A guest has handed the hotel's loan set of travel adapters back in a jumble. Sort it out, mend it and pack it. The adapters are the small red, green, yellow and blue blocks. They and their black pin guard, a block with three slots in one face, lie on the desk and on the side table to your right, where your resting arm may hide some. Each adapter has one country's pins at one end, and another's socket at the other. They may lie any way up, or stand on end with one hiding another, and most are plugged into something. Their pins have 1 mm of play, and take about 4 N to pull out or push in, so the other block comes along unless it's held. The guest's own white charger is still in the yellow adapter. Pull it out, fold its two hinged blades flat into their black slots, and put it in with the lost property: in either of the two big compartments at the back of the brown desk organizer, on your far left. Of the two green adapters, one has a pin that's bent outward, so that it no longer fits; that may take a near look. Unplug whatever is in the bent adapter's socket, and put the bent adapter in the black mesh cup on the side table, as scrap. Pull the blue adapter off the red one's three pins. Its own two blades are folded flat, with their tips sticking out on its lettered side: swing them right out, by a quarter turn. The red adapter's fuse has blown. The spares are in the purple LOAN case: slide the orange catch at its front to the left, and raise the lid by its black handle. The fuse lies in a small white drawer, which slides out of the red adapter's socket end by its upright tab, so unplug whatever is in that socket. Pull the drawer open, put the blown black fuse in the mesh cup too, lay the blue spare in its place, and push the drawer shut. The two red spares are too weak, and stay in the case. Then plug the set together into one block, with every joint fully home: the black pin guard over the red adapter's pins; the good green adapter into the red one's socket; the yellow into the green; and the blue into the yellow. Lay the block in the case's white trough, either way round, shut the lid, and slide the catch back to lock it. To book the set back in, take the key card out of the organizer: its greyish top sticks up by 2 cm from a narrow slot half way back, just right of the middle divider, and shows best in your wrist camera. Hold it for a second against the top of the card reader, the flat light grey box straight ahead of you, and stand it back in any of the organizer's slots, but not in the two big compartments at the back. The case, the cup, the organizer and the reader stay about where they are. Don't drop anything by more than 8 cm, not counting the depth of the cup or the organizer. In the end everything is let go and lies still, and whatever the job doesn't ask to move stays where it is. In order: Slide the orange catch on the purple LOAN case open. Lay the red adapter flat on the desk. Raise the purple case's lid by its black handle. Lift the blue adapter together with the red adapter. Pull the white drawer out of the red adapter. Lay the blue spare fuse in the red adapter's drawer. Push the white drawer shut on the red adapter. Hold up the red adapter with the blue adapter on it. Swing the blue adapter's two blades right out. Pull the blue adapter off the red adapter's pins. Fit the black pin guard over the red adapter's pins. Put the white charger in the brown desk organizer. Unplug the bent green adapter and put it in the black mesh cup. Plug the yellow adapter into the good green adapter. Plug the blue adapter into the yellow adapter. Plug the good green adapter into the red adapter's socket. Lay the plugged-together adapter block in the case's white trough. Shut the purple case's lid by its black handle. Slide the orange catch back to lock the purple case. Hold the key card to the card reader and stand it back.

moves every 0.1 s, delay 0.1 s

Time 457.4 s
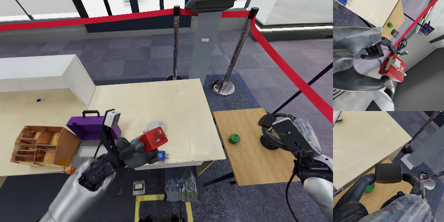C555 R583593310461558571553451569044e610589205 L489575280564427478431457443047e418598214

R407426512530472480490e494492549
R407428499531472478490e494487549
R411433487532473477490e495482549
R417442476533473475490e495478547
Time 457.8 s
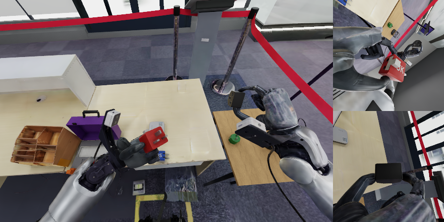C555 R549569311448543574510417555044e608586222 L489575280564427478431457443047e418598214

R424452467534475474490e495474544
R433464463533477474490e496470541
R443476461532478474490e496468537
R455486464531481474490e497467532
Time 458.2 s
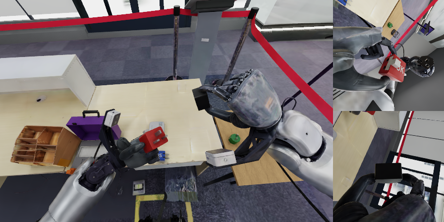C555 R516552294435529570458409499044e606574240 L489575280564427478431457443047e418598214

R465495467529484475490e497467528
R474501472527486477490e498468523
R482505478524488479490e498470519
R488506484520491482490e498473515
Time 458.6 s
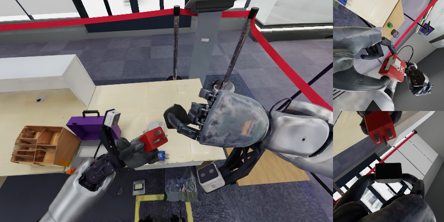C555 R505553283430526566435437457044e605562249 L489575280564427478431457443047e418598214

R492505488516493485490e499478511
R496504492512495489490e499484508
R498502496507497494490e499490504
R499501498502499498490e499496502
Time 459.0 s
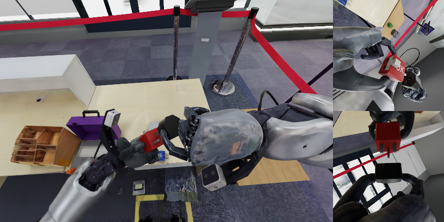C555 R503555279429526566431457443044e605555253 L489575280564427478431457443047e418598214

hold
hold
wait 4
L501498500500501500490
L503497500500501499490
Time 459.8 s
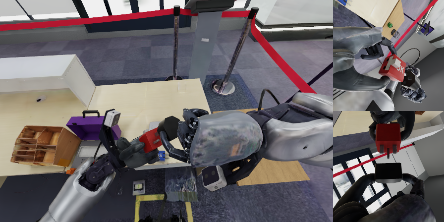C555 R503555279429526566431457442044e605555253 L489575280564427478430456443047e418598214

L503495501
L504495501500501498490
L504495501501502498490
L504496500
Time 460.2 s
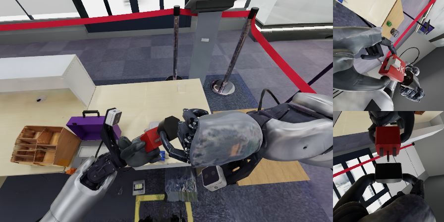C555 R503555279429526566431457442044e605555253 L491573281562425476429458444047e420598215

L503496500
L504496500500502499490
L504495500
L504495500
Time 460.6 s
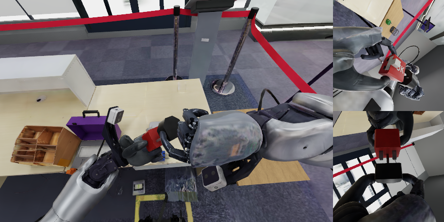C555 R503555279429526566431457442044e605555253 L492572281561425475427459445047e421598216

L503495500
L503495499
L503495499
L503495499
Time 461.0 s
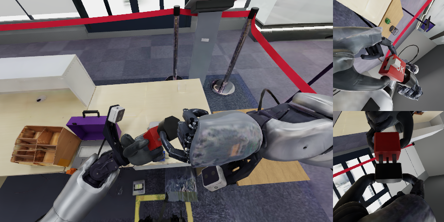C555 R503555279429526566431457442044e605555253 L493570281561425475427459445047e421597217

L503495500
L503495500
L503495499
L504495499
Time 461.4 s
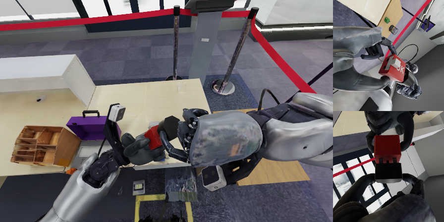C555 R503555279429526566430457442044e605555253 L494569281561425475427459445047e422597217

L504494499
L504495499e498498505
L503495499e497498505
L502496500
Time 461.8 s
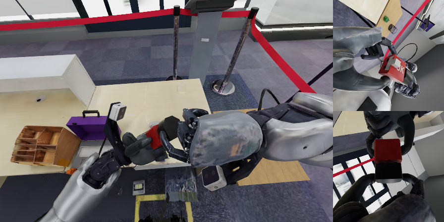C555 R503555279429526566430457442044e605555253 L495567280561424475427459445047e422597217

L503496500
L503495500
L503495500
L504494499
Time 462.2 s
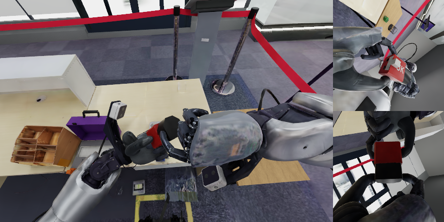C555 R503555279429526566430457443044e605555253 L496566280561425476427459445047e422597218

L500500500
L500500500500500500490
hold
hold
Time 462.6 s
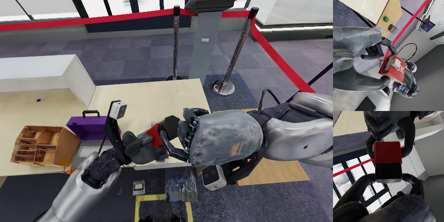C555 R503555279429526566430457443044e605555253 L496566280561425476427459445047e422597218

hold
hold
L500499500500500500527
L500499500500500500527
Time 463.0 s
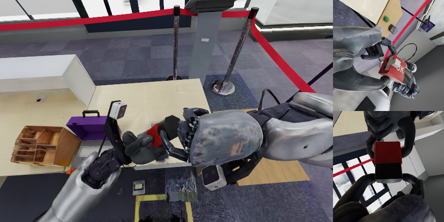C555 R503555279429526566430457443044e605555253 L496566280561425476427458445051e422597218

L500500500500500500516
hold
hold
hold
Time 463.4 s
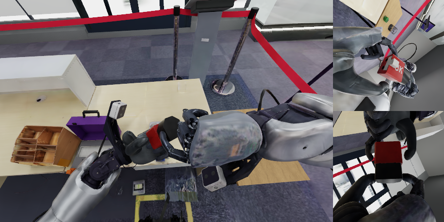C555 R503555279429526566431457442044e605555253 L496565280561425476427459445066e421597218

hold
L491512504
L482523507501500501500
L480524509
R513506500499506499490 L484519506503498506500
R527513500497512497490 L486517504507498510500
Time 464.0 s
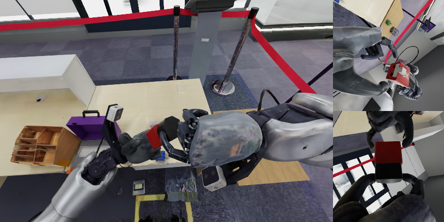C555 R504556279430526567430457443044e606555252 L490573282563426475428458445066e418596218

R527513501497511497490 L488514503507498509500
R527513501497511498490 L489513503506498510500
R530515500496513498490 L488515502508498512500
R526513500496511497490 L489513501507498510500
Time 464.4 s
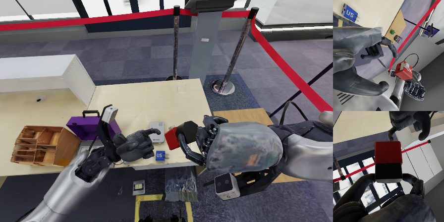C555 R516562279445533577419457460044e616555244 L485580283575441469437453437066e412595219

R527514500497511497490 L489513501507498510500
R530516500496513498490 L489514501508498512500
R527516500496512498490e515505477 L489512501506499510500
R526516499496512497490e514505477 L489512501506499510500e482494503
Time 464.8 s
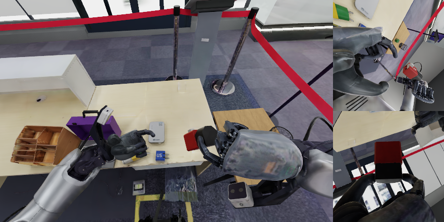C555 R527567279459539583412458476044e623555235 L481585284583455467446451432066e407594219

R529518499496513497490 L489514501508498513500e481493502
R527516499497511497490 L488512503507497511500
R527517500496511497490 L489511501506498510500
R529520499496513497490 L489514501507498512500
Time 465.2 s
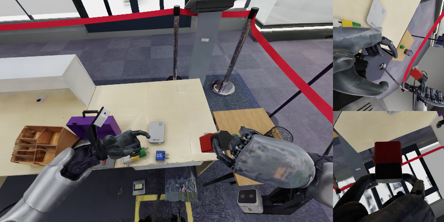C555 R537573279475544586408461493044e628555227 L478590284590473465456450426066e401592220

R527519499496511497490 L489513501506498511500
R526519498496511497490 L489512501505498511500
R529520499496513497490 L489514501506497512500
R526520498496511497490 L489513501506497511500
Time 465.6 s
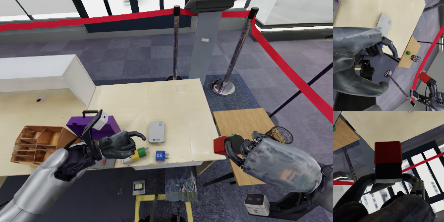C555 R549581279492549587407464512044e632552219 L474596285594492467468450420066e397591219

R527520499496511497490 L490513500505498511500
R529521499496512497490 L489514500506498512500
R527521499496511497490 L490513500505498511500
R527521499496511497490 L490513500505498511500
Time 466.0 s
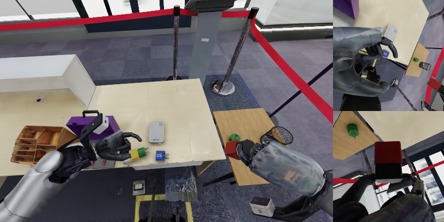C555 R559589279507554584409469528044e635550214 L470601285595509470478452415066e394590218

R529522499496513497490 L489514500505497512500
R527522498496512497490 L489513500504497512500
R526523498496511497490 L490514499504498512500
R528524499496512497490e501503491 L490514500505498512500
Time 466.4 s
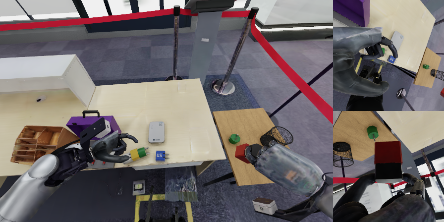C555 R570597279523557579414473545044e636549211 L466607285593527475489455411066e391589217

R527523498496512497490e501504491 L490513500505497511500
R527525497496511498490 L490513500504497511500
R528525498496511497490 L490514499504498512500e490494500
R527524498496512497490 L490513500504498512500e490493501
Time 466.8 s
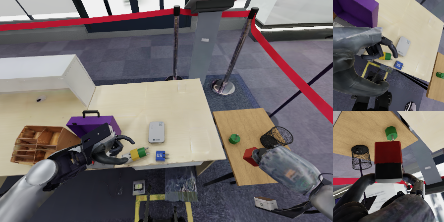C555 R581607279538560571422479560044e636550208 L463613285588544480500460408066e388588216

R526524498496512497490 L488510503505497512500
R526525498496511497490 L490511502505497512500
R526525498496511498490 L491512500504497511500
R526526498496511498490 L491512500503497511500
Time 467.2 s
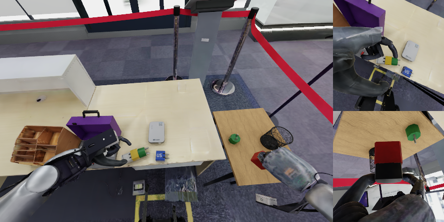C555 R592616279551562560433485573044e635552208 L458617286579560488510467406066e386586216

R525526499496511497490 L490513500503497512500
R525526499496511497490 L491512500504497512500e495496502
R514515499498507499490 L495506499502499507500e495495503
R514517499498506499490 L493505502503498507500
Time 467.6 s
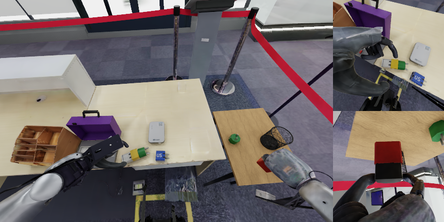C555 R601625278561563549444490582044e634556209 L455622286570571492518472406066e386586216

R520524499497509498490 L490510503504497511500
R521526498496510497490e494517498 L492512500503497511500
R511523499498505498490e494517497 L491513500503497513500
R505522498 L489516501504496516500
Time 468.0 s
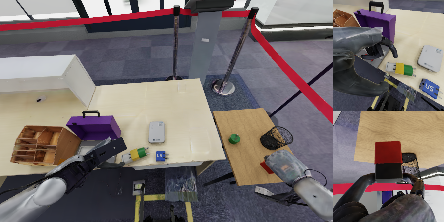C555 R609634279568562540453495588044e632561209 L451627286556583499526481405066e389588213

R501513498 L494510501502497510500
R500511499 L502523486497496508500e552535461
R500513500 L505522486498497508500
R500513499 L502516493500498508500
